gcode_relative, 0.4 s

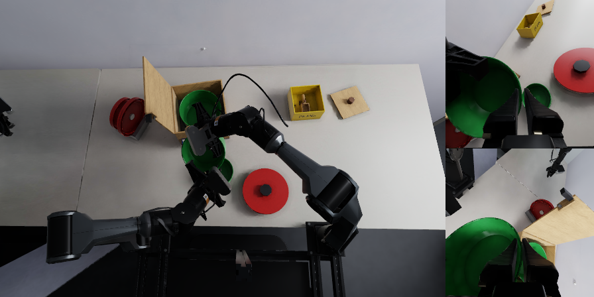R 288 136 267, 10 71 -70, 82 35 46, 7. L 190 67 213, 72 -34 -61, -67 -57 -48, 9. Camera -1 1 1031, 30 5 -95, 1 -100 -5

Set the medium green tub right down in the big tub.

T1 G91 G1 X1.0 Y-0.7 Z-0.5 A-0.1 B0.3 C-0.4 S20.2
T2 G91 G1 X1.0 Y0.8 Z0.0 A-0.1 B0.0 C0.3 S0.0
